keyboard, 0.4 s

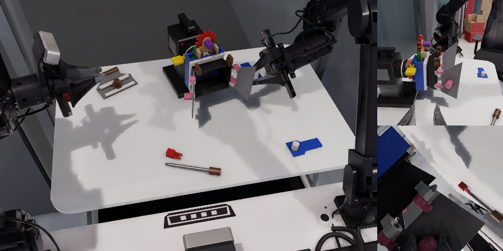R 143 585 648, -90 33 -28, 43 73 -53, 17. L -182 480 543, 89 6 45, 46 -1 -89, 19. Camera 698, 0 76 65, 100 0 0

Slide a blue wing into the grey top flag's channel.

R> d34 f1 s13 z13 L> a2 f15 w25 k5 q1 j9 z9
